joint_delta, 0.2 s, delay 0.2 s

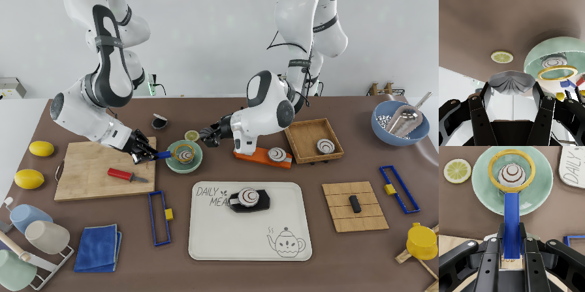R joints 24 5 -21 -127 43 120 -123, 501 -243 90, -11 56 -82, 98 20 1, 20. L joints -62 20 28 -107 -59 109 -61, 431 -57 113, -38 -60 -70, 85 -53 -2, 64. Camera 1044 -44 891, -58 3 -81, 3 100 1

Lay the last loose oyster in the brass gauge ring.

R500500500500500500500480 L482544484560447582413459
